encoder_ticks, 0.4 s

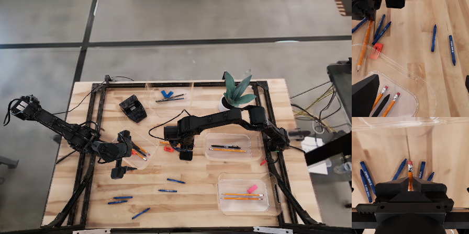R joints -1 130 98 -59 0 7, 6 -35 28, 0 0 -100, -99 13 0, 7. L joints -28 59 43 -34 -15 -19, -94 185 177, -6 -68 -73, -100 5 3, 79. Camera -307 7 1033, 42 1 -91, -1 -100 -2
2035,3522,3158,1374,2046,2126,7,1735,2725,2533,1666,1878,1828,79

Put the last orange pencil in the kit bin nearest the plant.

2006,3365,3110,1318,2029,2092,0,1735,2725,2533,1666,1878,1828,79
